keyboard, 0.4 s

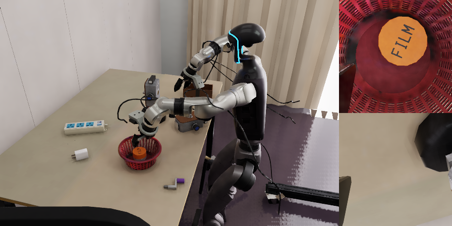R 53 614 1273, -44 89 13, -58 -18 -79, 81. L -108 655 892, -31 89 32, 71 -1 71, 73. Camera 756, 0 51 86, 100 0 0

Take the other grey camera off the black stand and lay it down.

R> a31 r6 s24 i8 q12 j6 L> w1
